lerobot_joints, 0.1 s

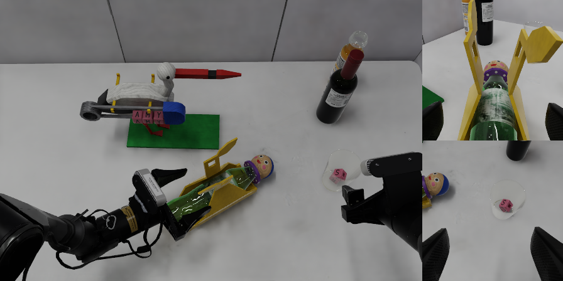R joints 11 50 -41 -5 47 1, 238 -276 247, 64 9 -76, 18 -98 4, 69. L joints -33 109 -24 27 -66 -4, 278 25 118, 51 -81 -28, -85 -53 0, 87. Camera -1 -13 879, 46 0 -89, 0 -100 0
{"right_j1.pos": 11.4, "right_j2.pos": 50.2, "right_j3.pos": -40.9, "right_j4.pos": -5.3, "right_j5.pos": 46.9, "right_j6.pos": 0.5, "right_grip.pos": 69, "left_j1.pos": -32.5, "left_j2.pos": 108.9, "left_j3.pos": -24.3, "left_j4.pos": 27.2, "left_j5.pos": -65.9, "left_j6.pos": -3.6, "left_grip.pos": 87}

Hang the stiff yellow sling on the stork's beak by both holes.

{"right_j1.pos": 9.7, "right_j2.pos": 49.4, "right_j3.pos": -42.6, "right_j4.pos": -2.7, "right_j5.pos": 49.6, "right_j6.pos": 0.0, "right_grip.pos": 70, "left_j1.pos": -32.4, "left_j2.pos": 109.0, "left_j3.pos": -25.3, "left_j4.pos": 27.6, "left_j5.pos": -67.2, "left_j6.pos": -4.3, "left_grip.pos": 89}
